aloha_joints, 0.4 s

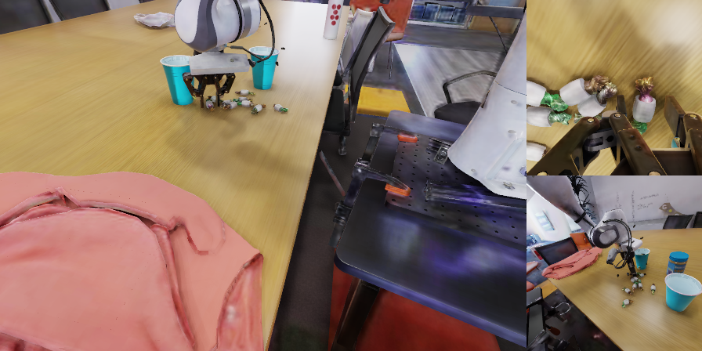R joints 17 51 -22 -105 25 160 26, 657 -96 17, 14 -15 -98, 72 69 -1, 41. Camera 189 584 378, 31 -74 -60, -90 -43 5
[0.289, 0.892, -0.391, -1.830, 0.431, 2.801, 0.450, 0.47]

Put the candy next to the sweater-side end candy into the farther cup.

[0.291, 0.890, -0.393, -1.833, 0.434, 2.804, 0.441, 0.46]
